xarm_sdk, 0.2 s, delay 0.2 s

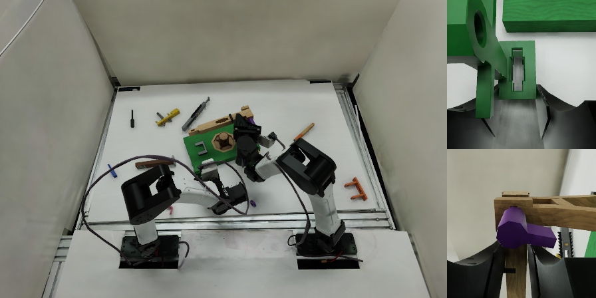R 442 -23 169, 99 -16 1, 1 -2 -100, 24. L 220 114 33, 78 35 -52, 37 -93 -6, 40. Camera -191 23 964, 53 2 -85, -1 -100 -3
right.set_servo_cartesian([441.8, -23.3, 168.9, -89.4, -1.1, -99.2])
right.set_gripper_position(231)
left.set_servo_cartesian([219.5, 114.2, 32.9, -173.4, -58.2, 16.2])
left.set_gripper_position(386)

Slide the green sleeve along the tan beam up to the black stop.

right.set_servo_cartesian([442.0, -23.4, 168.9, -89.4, -1.0, -99.2])
right.set_gripper_position(0)
left.set_servo_cartesian([213.2, 153.6, 76.9, -161.8, -42.0, 3.0])
left.set_gripper_position(0)
